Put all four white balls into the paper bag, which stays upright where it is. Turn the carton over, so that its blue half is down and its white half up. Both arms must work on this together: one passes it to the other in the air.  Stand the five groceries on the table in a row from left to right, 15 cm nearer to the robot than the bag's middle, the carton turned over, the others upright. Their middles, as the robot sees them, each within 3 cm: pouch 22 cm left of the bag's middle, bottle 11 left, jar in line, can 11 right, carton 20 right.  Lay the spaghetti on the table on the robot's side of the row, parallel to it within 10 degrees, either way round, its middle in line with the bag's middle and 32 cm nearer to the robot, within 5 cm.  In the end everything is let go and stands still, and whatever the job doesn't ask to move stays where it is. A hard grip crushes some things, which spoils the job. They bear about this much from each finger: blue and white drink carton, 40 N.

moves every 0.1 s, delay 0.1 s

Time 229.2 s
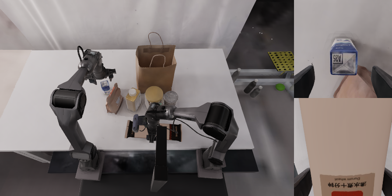C559 R503720328500600496507504600084 L440697390497599517596499528070

R495507501
R496507501
R497506500
R497505500
R497505499
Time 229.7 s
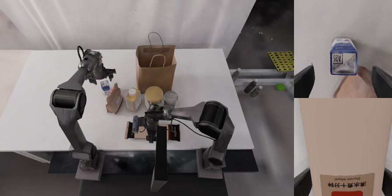C559 R502725329499600496505504600084 L440697390497599517596499528070

R497503499
R497502499
R498502499
R499501498
R500500498
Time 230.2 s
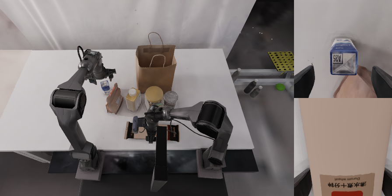C559 R501726330497600496505504600084 L440697390497599517596499528070

R501500497499500500522
R501500497499500500522
R501500497499500500517
R501500497
R501500497
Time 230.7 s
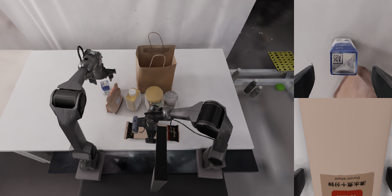C559 R501727330497600496505504600103 L440697390497599517596499528070

R501500498
R501500498
hold
hold
hold
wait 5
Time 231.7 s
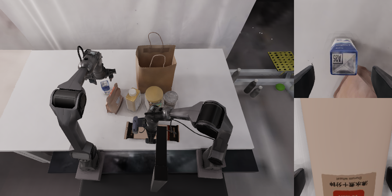C559 R501727329497600496505505600104 L440697390497599517596499528070

hold
L500509501
L501517501
L501525501
L500530500
L499527500
L499524499
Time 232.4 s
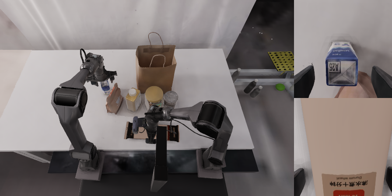C559 R501727329497600496505504600104 L441704392497598517596498528070

L499518498
L499515498
L499511498
L499509497
L499507496
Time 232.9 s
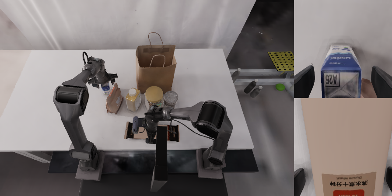C559 R501727329497600496505504600104 L441709393497598518596498528070

L499506496
L499505496498500500495
L499504496498500500495
L499504496498500500491
L499503496499500500491
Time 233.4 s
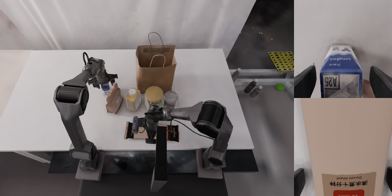C559 R501727329497600496505504600104 L441710393497598518596498528065

L499503496499500500491
L499503496499500500491
L499503496498500500491
L499503496498500500491
L499502497499500500491
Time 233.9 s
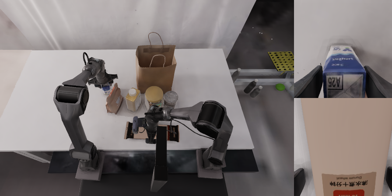C559 R501727329497600496505504600104 L441710392497598518596498528048

L499502497499500500491
L499502497499500500491
L499502497499500500495
L499502497499500500495
L499502497499500500495
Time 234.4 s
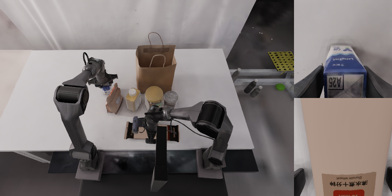C559 R501727329497600496505504600104 L441710392497598518596498528045

L500502497499500500506
R500489500 L500502497
R501479500 L500502497
R502466500499502501500 L499502497
R501458502498505503500 L500502497
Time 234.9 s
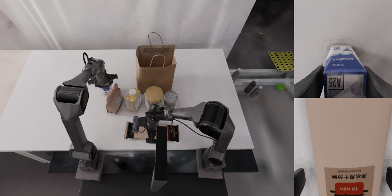C559 R502723329497600495505505600104 L441710392497598518596498528046

R500466503498505503500 L500502497
R502470504496510505495 L500502497
R505472505494515507495 L499502497
R506471507492519510491 L499502497
R506473507491521511491 L500502497
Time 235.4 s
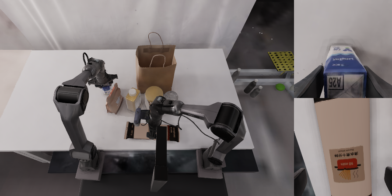C559 R503709330490599491516510598098 L441710392497598518596498528046

R506476507491521511491 L500502498
R507479507490521511491 L500502498
R508480508490521511491 L499502497
R507481508490521511491 L499502498
R507481509490521511491 L499493497
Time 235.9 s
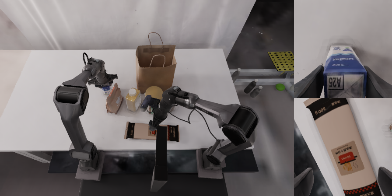C559 R505699333470594485540526588081 L441710392497598518596498528046

R507480509489521511492 L500484497
R506480510489520512500 L505470499500500497500
R506479511489520512500 L511457501503500494500
R504486507493514508500 L511459506506500494500
R503486508493513508500 L517459509510499490500
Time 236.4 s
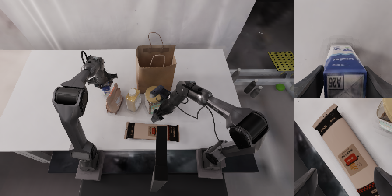C559 R508691338451586485556545569072 L442705390499599514596497528046

R503484509492514508500 L524459509511498487500
R503485509493512508500 L523462509510498487500
R503482510492514509500 L527459509512498485500
R503478513491516511500 L532456508514498482500
R503474515489518513500 L536453506515497479500
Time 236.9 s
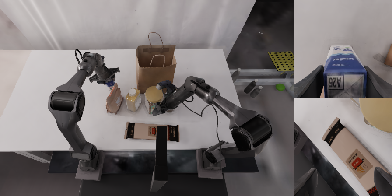C559 R509684342439578487562557554072 L451694390514596523593479531046

R502472516489518514500 L537454504515497477500
R502470517489518515500 L535456497514497477500
R503468518490518515500 L533456491513497477500
R503467519490518516500 L529455481512497476500
R503466519490517516500 L526454474511497476500
